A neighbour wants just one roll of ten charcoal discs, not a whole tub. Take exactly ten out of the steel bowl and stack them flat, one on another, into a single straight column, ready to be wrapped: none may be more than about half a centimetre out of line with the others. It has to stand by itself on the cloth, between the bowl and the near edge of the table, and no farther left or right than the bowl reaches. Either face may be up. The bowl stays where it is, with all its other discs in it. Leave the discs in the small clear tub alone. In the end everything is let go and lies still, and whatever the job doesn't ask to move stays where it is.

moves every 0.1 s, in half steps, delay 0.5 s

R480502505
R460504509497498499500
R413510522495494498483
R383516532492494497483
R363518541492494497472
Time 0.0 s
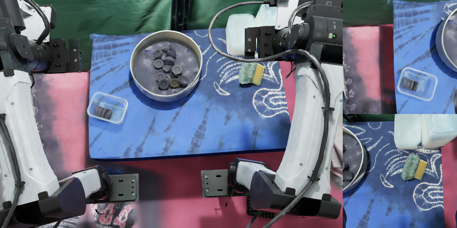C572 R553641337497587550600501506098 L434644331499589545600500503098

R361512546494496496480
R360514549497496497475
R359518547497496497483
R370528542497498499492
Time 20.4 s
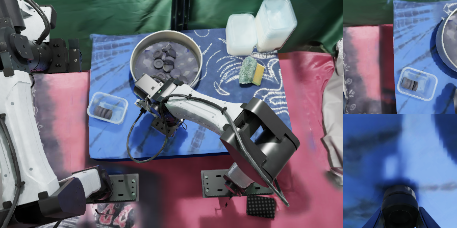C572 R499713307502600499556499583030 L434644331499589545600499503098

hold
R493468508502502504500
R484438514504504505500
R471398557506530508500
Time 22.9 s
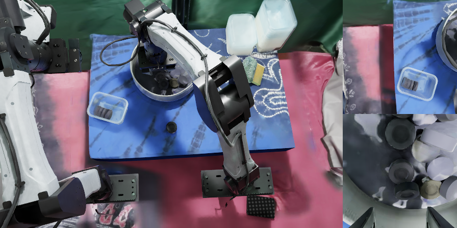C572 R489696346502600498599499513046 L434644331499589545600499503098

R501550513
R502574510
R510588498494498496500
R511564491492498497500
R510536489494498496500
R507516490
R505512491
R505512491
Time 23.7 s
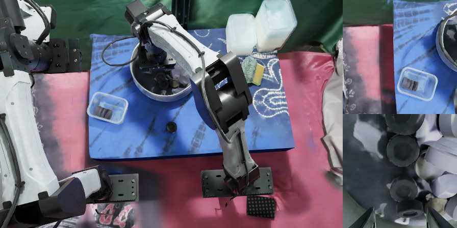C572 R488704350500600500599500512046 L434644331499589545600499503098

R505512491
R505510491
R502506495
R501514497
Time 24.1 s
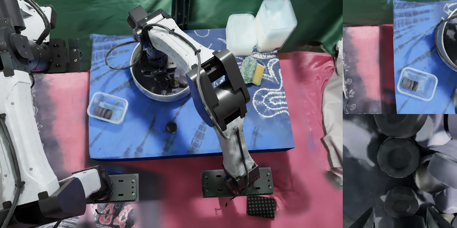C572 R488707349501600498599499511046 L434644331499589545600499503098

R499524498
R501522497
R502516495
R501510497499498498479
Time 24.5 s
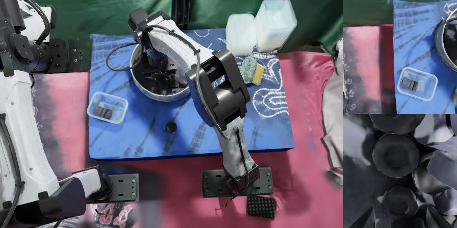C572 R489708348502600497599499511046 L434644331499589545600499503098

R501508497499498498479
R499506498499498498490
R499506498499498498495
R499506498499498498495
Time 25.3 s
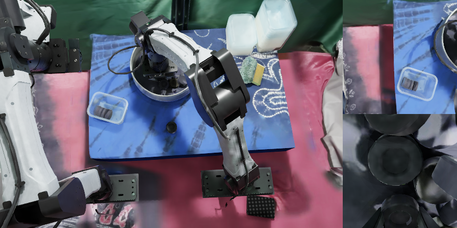C572 R489711348501600498599499512030 L434644331499589545600499503098

R484402523512490508500
R497390479509474505500
R510388440504458505500
R520400399504442505500
R521422367505428506500
R522466351504422505500
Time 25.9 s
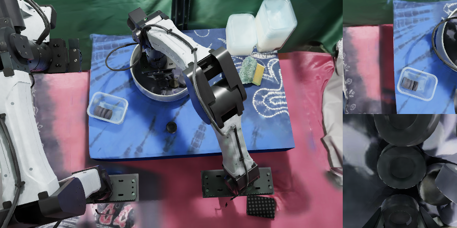C572 R488707350502600496599499515030 L434644331499589545600499503098

R525498352504420505500
R522530380504432505500
R520550403504442505500
R512544440504462505500
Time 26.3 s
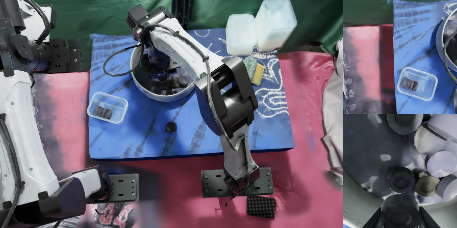C572 R492696336503600495593499538030 L434644331499589545600499503098

R508530459503476503500
R500504485504488505500
R497488493505492506500
R493482499505496506500
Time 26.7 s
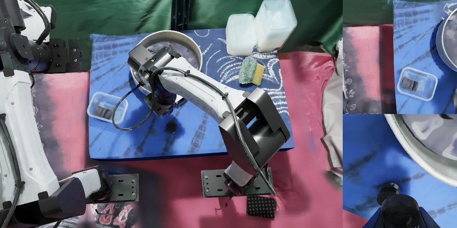C572 R497702314503600497572500569030 L434644331499589545600499503098

R493482499505496506500
R494482501505498506500
R494482501505498506500
R494484501504498505500
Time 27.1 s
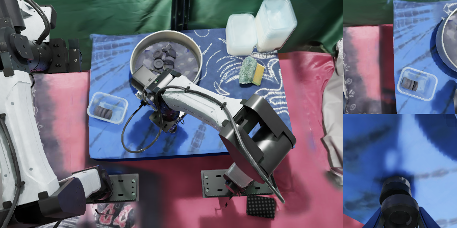C572 R499708309505600495566500575030 L434644331499589545600499503098

R495490498
R497496499
hold
hold
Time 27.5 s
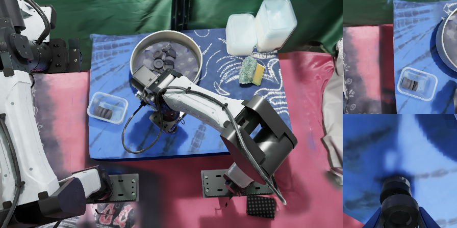C572 R498707309503600497565500576030 L434644331499589545600499503098

hold
R503510497
R507524492
R508530490
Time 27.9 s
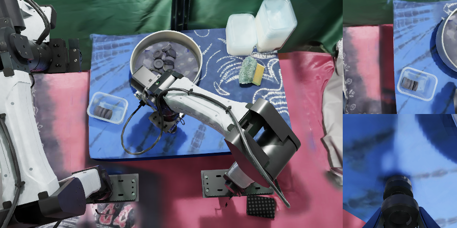C572 R498706309502600498564500577030 L434644331499589545600499503098

R510532489
R506520493
R505512496
R501508497
R501508497
R501508497
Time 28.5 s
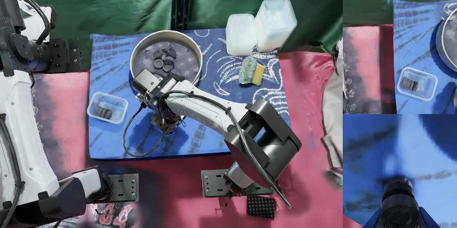C572 R499709308502600498564500577030 L434644331499589545600499503098

R501508497
R504506498
R504506498
R502504499500502500525
R502504499500502500525
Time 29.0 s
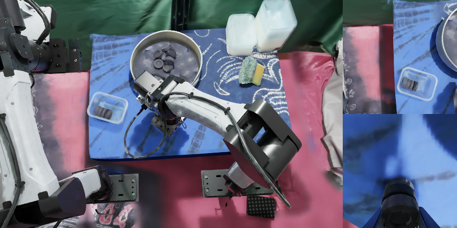C572 R499710308502600498564500577030 L434644331499589545600499503098

R500502500500502500514
hold
hold
hold
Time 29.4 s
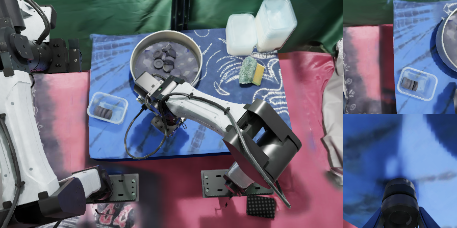C572 R499710307502600498564500577040 L434644331499589545600499503098

R493470508501502502500
R487438515504502505500
R486402561505522506500
R487378607509542509500
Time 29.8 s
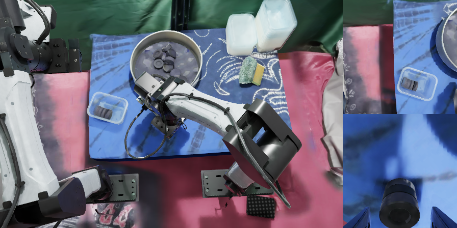C572 R499711307502600498564500577054 L434644331499589545600499503098

R498400650510566508492
R510440667503578503492
R519486663499578498495
R519510656499572498500
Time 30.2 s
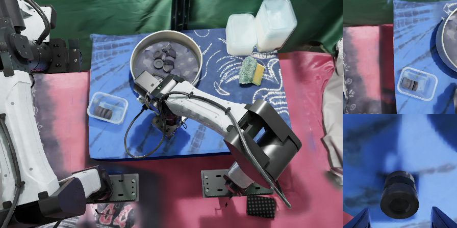C572 R499705308504600496566500576054 L434644331499589545600499503098

R515516614499550498500
R512516580500532500500
R507504543500516500500
R505496526503510501500
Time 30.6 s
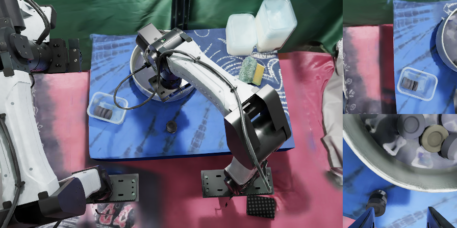C572 R499692334501600499589500546047 L434644331499589545600499503098

R505494515503506501500
R506494513
R508494512
R508494512
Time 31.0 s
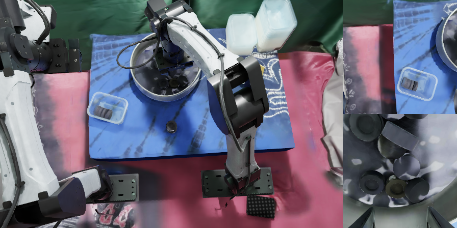C572 R500697348501600498596499527046 L434644331499589545600499503098

R504494514
R502496510
hold
hold
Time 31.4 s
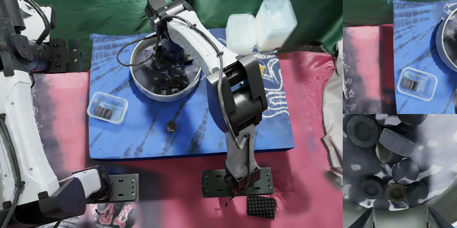C572 R500697348501600498597499526046 L434644331499589545600499503098

hold
hold
hold
hold
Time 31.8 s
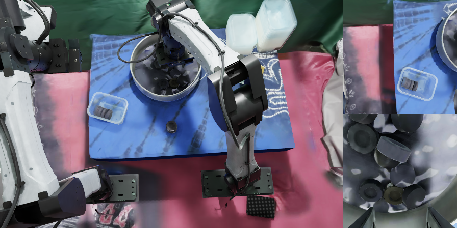C572 R500696350501600499597500524046 L434644331499589545600499503098

R502524504
R502550508
R505572506497500497500
R510588493491498495500
R510566489491498495500
R509536485494498496500
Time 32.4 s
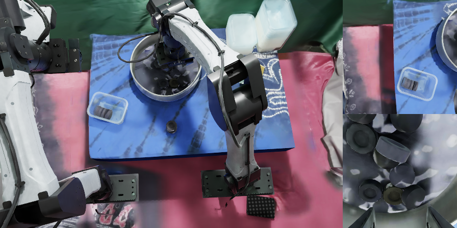C572 R500696350501600499597500524046 L434644331499589545600499503098

R506516489
R504512489
R506512489
R506510489
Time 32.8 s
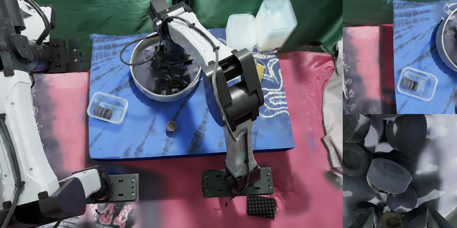C572 R500706353501600498597499523046 L434644331499589545600499503098

R503506492
R500500496
R499510498
R499522498
